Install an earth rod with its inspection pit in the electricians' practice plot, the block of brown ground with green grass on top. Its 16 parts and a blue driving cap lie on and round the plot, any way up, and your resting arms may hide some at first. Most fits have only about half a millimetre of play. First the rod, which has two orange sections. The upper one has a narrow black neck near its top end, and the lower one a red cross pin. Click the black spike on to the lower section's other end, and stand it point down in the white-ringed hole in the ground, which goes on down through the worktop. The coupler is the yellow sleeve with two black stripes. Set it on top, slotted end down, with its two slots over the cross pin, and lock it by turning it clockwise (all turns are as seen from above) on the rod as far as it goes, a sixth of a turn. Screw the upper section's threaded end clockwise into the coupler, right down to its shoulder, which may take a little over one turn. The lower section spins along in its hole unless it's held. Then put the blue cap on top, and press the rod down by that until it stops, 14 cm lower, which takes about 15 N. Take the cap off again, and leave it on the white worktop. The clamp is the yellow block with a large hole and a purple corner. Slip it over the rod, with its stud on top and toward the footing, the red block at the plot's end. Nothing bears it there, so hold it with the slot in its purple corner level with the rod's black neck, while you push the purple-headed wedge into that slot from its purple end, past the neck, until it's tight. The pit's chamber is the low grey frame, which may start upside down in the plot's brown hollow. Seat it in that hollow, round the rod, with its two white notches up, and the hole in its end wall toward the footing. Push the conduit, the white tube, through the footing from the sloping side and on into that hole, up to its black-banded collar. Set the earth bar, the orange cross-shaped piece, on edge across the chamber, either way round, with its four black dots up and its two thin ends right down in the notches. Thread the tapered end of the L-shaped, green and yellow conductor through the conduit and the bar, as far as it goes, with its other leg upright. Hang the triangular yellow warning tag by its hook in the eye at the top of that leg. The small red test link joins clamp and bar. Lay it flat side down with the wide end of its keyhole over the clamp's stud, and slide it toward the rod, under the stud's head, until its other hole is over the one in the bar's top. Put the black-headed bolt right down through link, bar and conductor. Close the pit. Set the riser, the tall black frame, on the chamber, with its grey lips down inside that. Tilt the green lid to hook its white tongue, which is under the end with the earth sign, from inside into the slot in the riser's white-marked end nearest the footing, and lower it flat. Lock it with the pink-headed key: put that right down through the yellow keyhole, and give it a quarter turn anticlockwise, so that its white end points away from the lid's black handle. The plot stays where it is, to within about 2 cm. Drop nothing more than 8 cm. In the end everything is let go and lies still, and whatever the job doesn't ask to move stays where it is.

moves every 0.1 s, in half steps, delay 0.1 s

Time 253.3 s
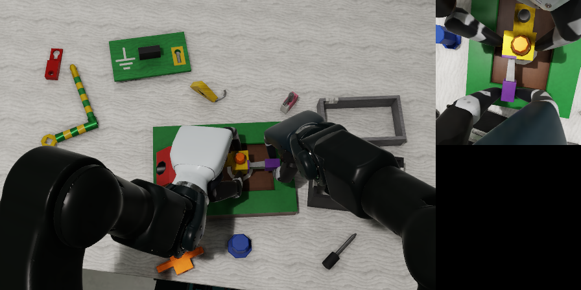C570 R518734328483597483481514597015e557643277 L506731328549587502500497600032e460640289

R478502499 L500504500
R477502497 L500504500
R477504497 L500504500
R477504497
R478502499e484498502
R478502499e484498502
R477500497501496504491
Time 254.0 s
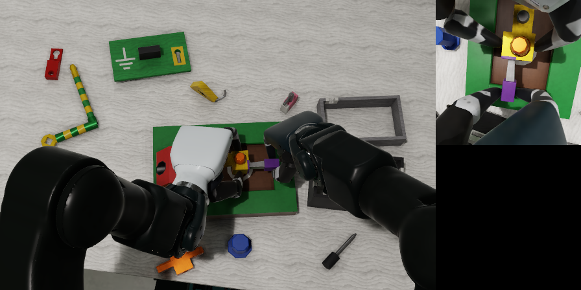C570 R518734328483597483482514597015e557643277 L506732328549587503500497600032e460640289

R477500497501496504491
R477500497501496504491
R477500497501496504491
R477500497501496504491
R479502493
R481506491497496504491
R479502495
R479502493 L500498500
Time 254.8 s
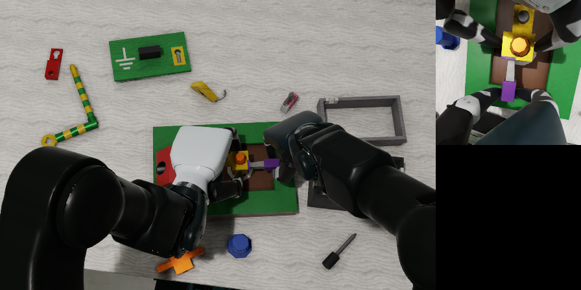C570 R518734328483597483481514597015e556643277 L506732328549587503500497600032e460641289

R477502491
R477500491 L498496502
R477500491
R475498493
R475498493 L500498500
R473498494
R473498494 L500496500
R473498492 L500496500
R471496492 L500496500
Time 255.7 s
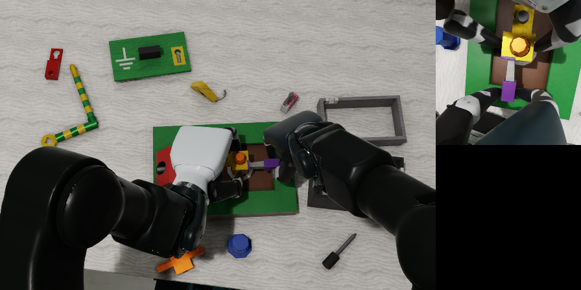C570 R518734328483597482481515597015e556643277 L506732328549587503500497600032e460640289

R471496492 L500494500
R471498492 L500494500
R469496492 L500494500
R469496492 L500494500
R469498492 L502494500
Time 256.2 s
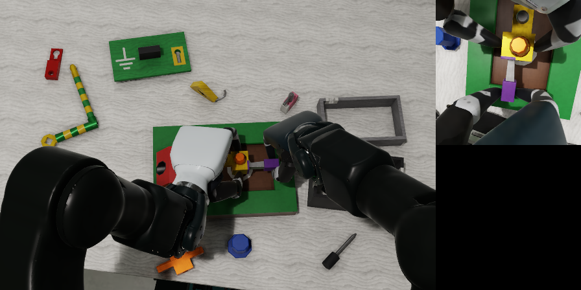C570 R518734328483597482482515597015e556643277 L506732328549587502500497600032e460640289

R471498492499496504491 L500494500
R471498492499496504491 L500496500
R469498492499496506491 L500494500
R471498492499496506491 L502496500
R471498492499496506491 L502496500
R471498492499496506491 L500496500
R469496492501496506491
R471496494501496506491 L500500500
R469494494499496506491 L502500500
R469494494499496506491 L502500500
R465492493499496506491 L504502499
R463490493499496508491 L506500499502500498490
R460490491499494508491 L508500499
R458492491499494508491 L508500499
R458492491499494508491 L508500499502502498490
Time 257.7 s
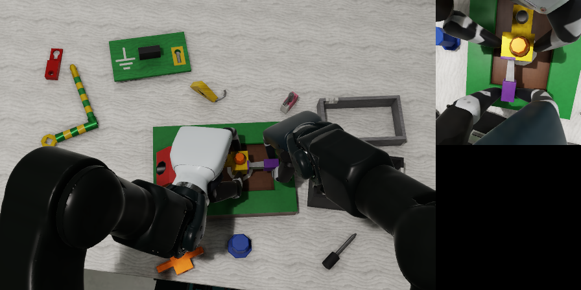C570 R518734328484597482482515597015e555643277 L506732328549587503500497600032e460640289

R457494492499494508491 L508500499
R458494491499494508491 L508500499
R458494491499494508491 L508500499
R458494491499494508491 L508500499
R458494491499494508491 L508500497
R458494491499494508491 L508500497
R458494491499494508491 L506500497
R458494489499494508491 L506498499
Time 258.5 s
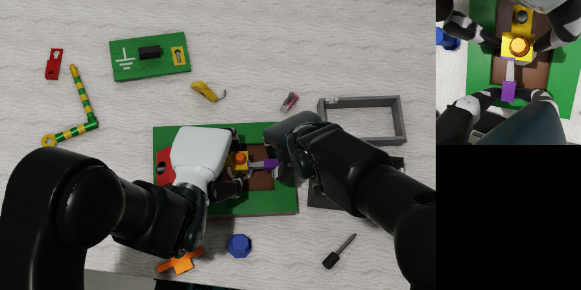C570 R518734328484597482482515597015e555643277 L506732328549587503500497600032e460641289

R458494489499494508491 L506498499
R464494491499494508491 L504500497
R471496492499496506491 L502502498
R477498493499498504491 L500502500
R483500494 L500504500500500500490
R481500494 L500504500
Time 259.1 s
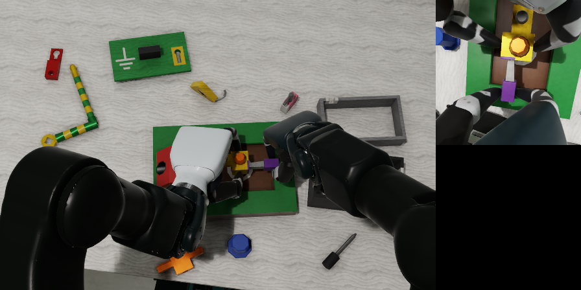C570 R518734328484597482482515597015e555643277 L506732328549587503500496600032e460641289

R481500494 L498504500
R477500495 L500504500
R471498494501496506491
R467496492499494506491 L502502500
R460496491499494508491
R460496491499494508491
R456494490499492508491 L504502499
R452494488499492510491 L504502499
R452494488499492510491 L504502497
R454494488499492510491 L504502497
R454494488499492510491 L504502499
R454494488499492510491 L504502499
R454494488499492510491 L504502497
R452494488499492510491 L504502497
R452494488499492510491
R454494488499492510491
R454494488499492510491 L504500497
R454494488499492510491 L504498497
R454494488499492510491 L504498497
R454492488499492510491 L504498497
R454492488499492510491
R454492488499492510491
R454492488499492510491 L502498498
R454492488499492510491 L504496497
R454492488499492510491 L504496497
R454492488499492510491 L504496499
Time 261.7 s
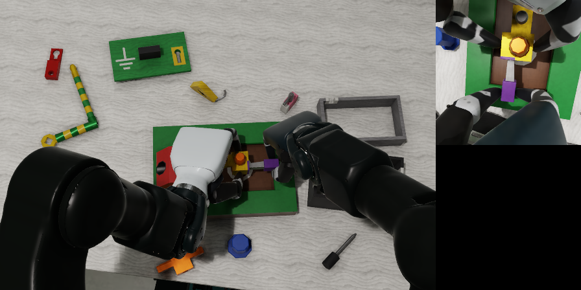C570 R518735328484597482482515597015e555643277 L506732328549587503500496600032e460641289

R454492488499492510491 L502496500
R454492488499492510491 L502496500
R454492488499492510491 L502496500
R454492488499492510491 L502496500
R454492488499494510491 L502496500
R454492488499494510491 L502496500
R454492488499492510491 L502496500
R454492490497492510491 L502496500
R462492491499494508491 L500498502
R467492492499496506491 L498500502
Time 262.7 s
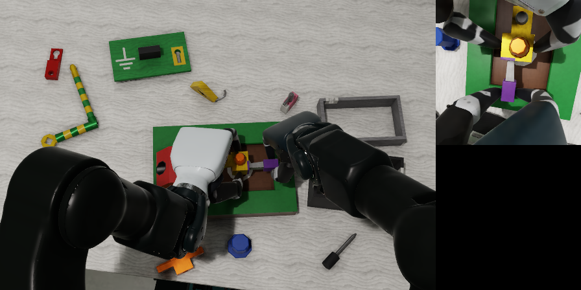C570 R518734328484597482482515597015e555643277 L506732328549587503500497600032e460641289

R471492494501496506491 L498502500
R477494495501498504491 L496504501
R481494496 L494504503
R486494498500498502491 L494504503500500500490
R486494498 L494506501
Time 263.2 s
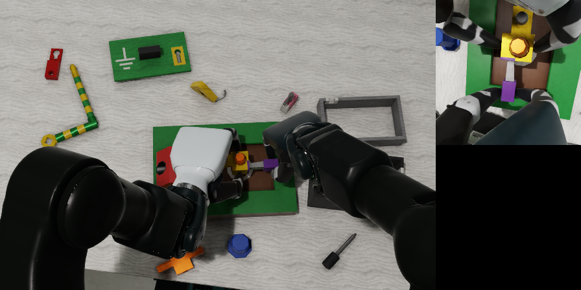C570 R518734328484597482482515597015e555643277 L506732328549587503500497600032e460641289

R486496498 L494506501
R486496498 L494506501
R485496496 L494506501
R485496496 L494504501
R486494498 L494504501
R486496498 L496502501
R488496498 L496502501
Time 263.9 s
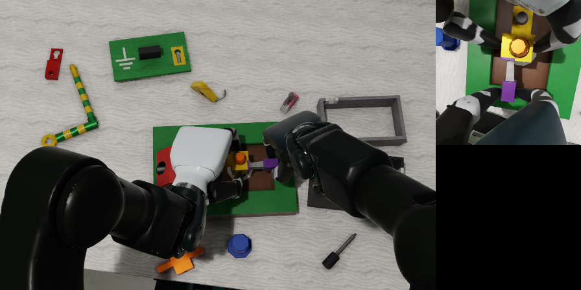C570 R518734328484597482482515597015e555643277 L506732328550587503500497600032e460641289

R488496498 L496502501
R488496498 L496502501
R488496498 L496502501
R488496498 L496502503
R488496498
R488498498
R486498498
R486498498
R486498498
R486500500
R486500498
R486500498 L500502500
R486500498
R484500498
R484502498
R484502498
R483502496
R481502496
R481502496
R481502496
R481502496
R481502496
R481502496
R481502496
R481502496
R481502496
R481502496
R481502496
R481502496
R481502496
R481502496
R481500496 L502500498
R479500495 L502498498
R477500495 L504498497
R475498495499498506491 L504498497
R473498494499496506491 L504498499
R471498494499496506491 L504498499
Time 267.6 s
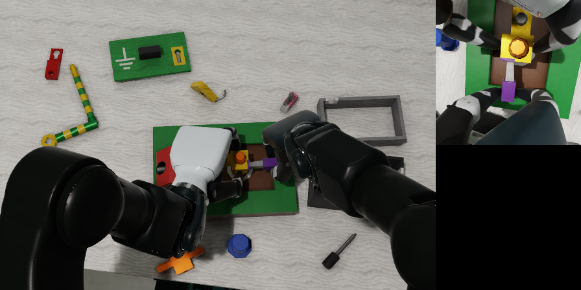C570 R518734328485597483483515597015e554643277 L506732328550587503500496600032e460641289

R469498494499496506491 L506498497
R467498492499496508491 L506498497
R467498492499496508491 L506498497
R469498492499494508491 L506498497
R467498492499494508491 L506498497
R467498492499494508491 L506498497
R469498492499494508491 L506498497
R467498492499494508491 L506498497
R467498492499494508491 L504498499
R469498492499494508491 L506498499
R467498492499494508491 L506496497
R465498493499494508491 L506496497
R465496493499494508491 L506494497
R463496493499494508491 L506494497
R463498493499494508491 L506494499500502498490
R463496493499494508491 L508492499
R460496491499494508491 L506492497
R458496491499494510491 L506492499
R460496491499494510491 L506492499
R460496491499494508491 L506492499
R460496491499494508491 L506492499
R461496493499494508491 L506492499
R461496493499494510491 L506494497
R461496493499494510491 L506494499
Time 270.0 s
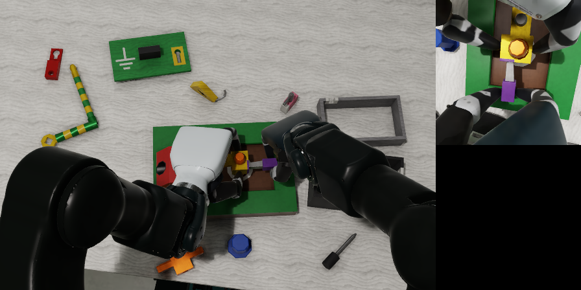C570 R517734328484597482483515597015e554643278 L506732328549587503500497600032e460641289

R461496493499494508491 L506494501
R463496493499494508491 L506494499
R463496493499494508491 L504496499
R463496493499494508491 L504496499
R463498493499494508491 L504496499
R465498493499494508491 L504498499
R465498493499494508491 L504498499
R465496493499494508491 L504498499
R460496491499494508491 L504498499
R458496491499494510491 L506498499
R454496490499494510491 L506498499
R452494490499494510491 L506498499
R448494489499494510491 L508498497500502498490
